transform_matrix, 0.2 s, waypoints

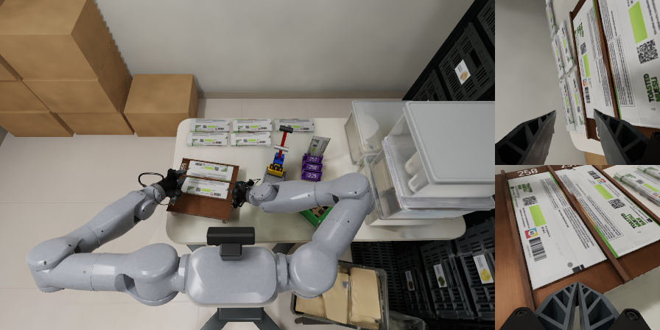R 385 28 89, 41 58 -70, 82 -57 1, 0. L 441 233 158, 74 -50 -45, -42 19 -89, 36. Camera -91 -32 1212, 48 -1 -88, -1 -100 1
right matrix: 0.397 0.820 0.412 0.385 0.575 -0.572 0.584 0.028 0.715 0.005 -0.699 0.089; gripper: 0.000
left matrix: -0.528 -0.418 0.739 0.441 -0.847 0.190 -0.497 0.233 0.067 -0.889 -0.454 0.158; gripper: 0.036

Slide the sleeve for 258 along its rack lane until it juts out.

right matrix: 0.396 0.821 0.411 0.385 0.579 -0.570 0.583 0.029 0.713 0.007 -0.701 0.090
left matrix: -0.345 -0.051 0.937 0.372 -0.939 0.018 -0.345 0.374 0.001 -0.999 -0.054 0.118
